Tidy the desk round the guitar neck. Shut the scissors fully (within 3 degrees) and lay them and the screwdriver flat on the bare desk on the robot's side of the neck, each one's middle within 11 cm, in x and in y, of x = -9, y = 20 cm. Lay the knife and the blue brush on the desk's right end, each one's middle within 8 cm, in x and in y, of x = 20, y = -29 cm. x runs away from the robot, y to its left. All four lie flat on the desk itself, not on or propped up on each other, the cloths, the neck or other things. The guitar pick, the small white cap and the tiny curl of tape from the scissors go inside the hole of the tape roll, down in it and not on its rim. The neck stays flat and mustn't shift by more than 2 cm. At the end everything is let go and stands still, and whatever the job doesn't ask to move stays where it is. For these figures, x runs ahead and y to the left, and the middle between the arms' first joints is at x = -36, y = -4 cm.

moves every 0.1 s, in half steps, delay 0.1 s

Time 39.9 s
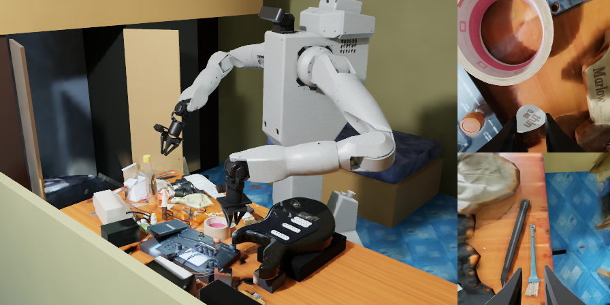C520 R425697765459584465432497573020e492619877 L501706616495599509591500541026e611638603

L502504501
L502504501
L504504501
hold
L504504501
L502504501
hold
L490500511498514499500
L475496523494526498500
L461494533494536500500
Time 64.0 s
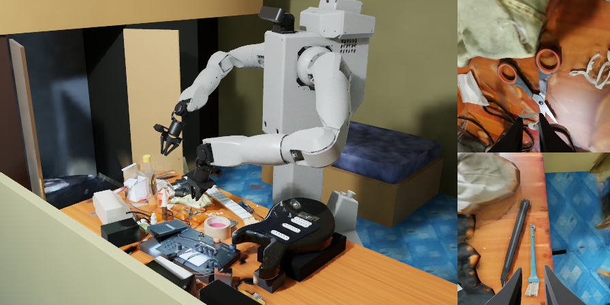C520 R425697765459584465432497573020e492619877 L467707669476595519576531442015e570635602

L496496499e503508503
L496494499e503508503
hold
hold
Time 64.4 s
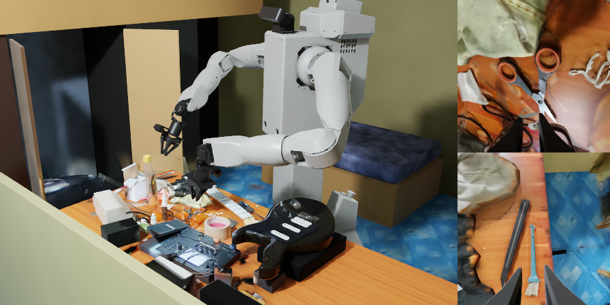C520 R425697765459584465432497573020e492619877 L466707668475595519576531443015e571636602

hold
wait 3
L509490476497494497500
L520482456495490492500
L529482436491486488500
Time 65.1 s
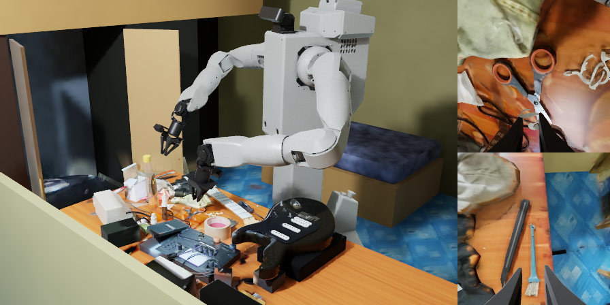C520 R425697765459584465432497573020e492619877 L468707667478596518578528444015e572636602

L531486426491486488500
L531486426493486489500
L533490427494486487500
L533494427492484487500
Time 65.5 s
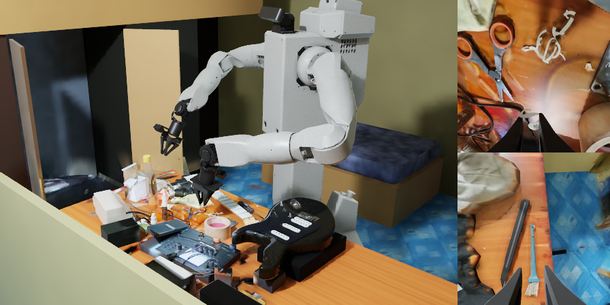C520 R425697765459584465432497573020e492619877 L474706656484598512584520449015e577632599

L532494429492484487500
L531496426491484488500
L532496424491484488500e531490492
L531496426491486488500e530492494
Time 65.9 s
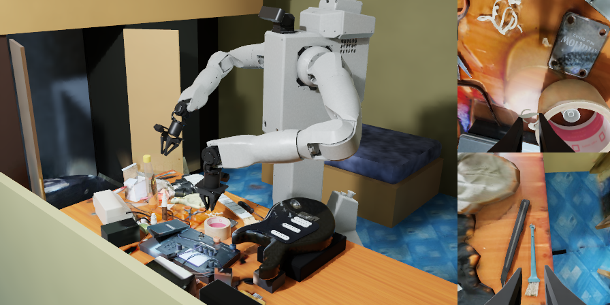C520 R425697765459584465432497573020e492619877 L481705643493600506590509456015e582628597

L521498454496490492500
L523526472498494493500
L518538479500496494500
L514536478498496495500
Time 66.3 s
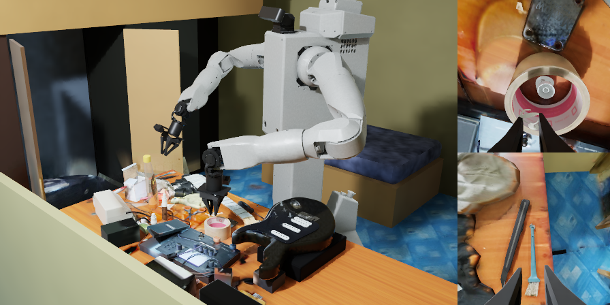C520 R425697765459584465432497573020e492619877 L485705631498600501593502463015e586627596

L509532488
L501526496
L499524502
L499522504
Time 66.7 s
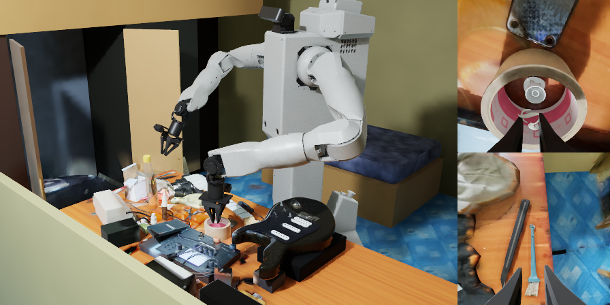C520 R425697765459584465432497573020e492619877 L487711629500600499594500465015e586628596

L499518504
L499518502
L500514500
L501514503
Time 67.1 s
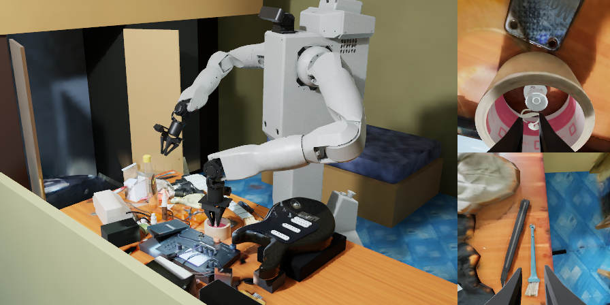C520 R425697765459584465432497573020e492619877 L487714629500600499594500465015e586629597

L499514504
L499510502502500501514
L499506502503500499512
L501502503501500498508
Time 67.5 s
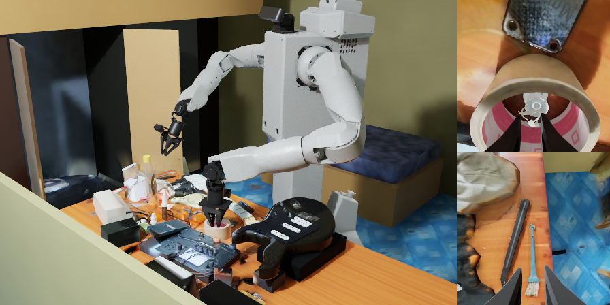C520 R425697765459584465432497573020e492619877 L487716629500600500594500465022e585630597

hold
hold
hold
hold
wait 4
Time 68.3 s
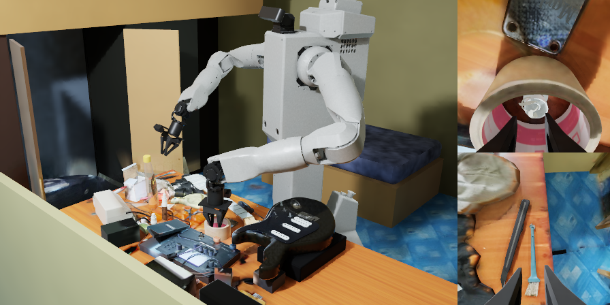C520 R425697765459584465432497573020e492619877 L487716629500600500594500465026e585630597

L500474500
L500450500
L486436527
L467428545
L460454564501498504532
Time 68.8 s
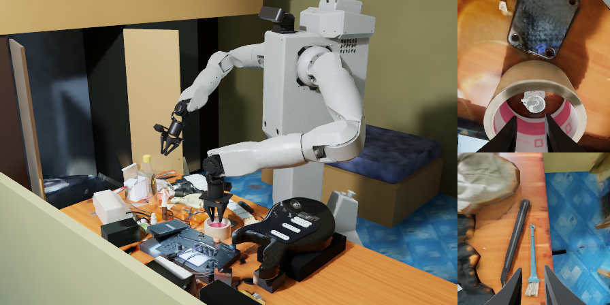C520 R425697765459584465432497573020e492619877 L487711631503600500594498465026e585629597

L461484578501500503532
L465502581502500501519
L468506578
L467504575
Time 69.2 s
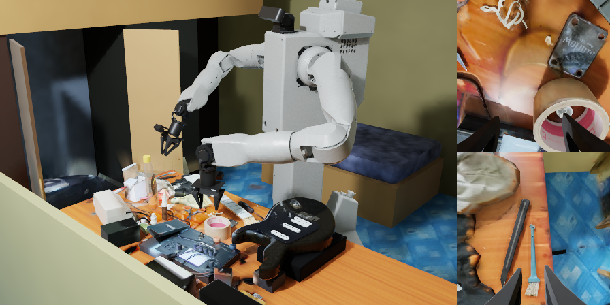C520 R425697765459584465432497573020e492619877 L480705645501600500594499467057e576632600

L465504573499498502500
L465502573
L464502572
L462502571
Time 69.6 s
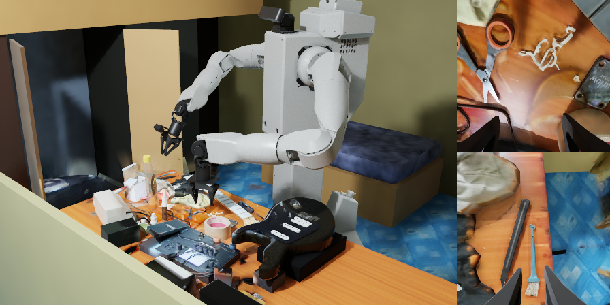C520 R425697765459584465432497573020e492619877 L474706659501600500595499467057e566638605

L462502569
L464502572502498501500
L467502567
L476502544
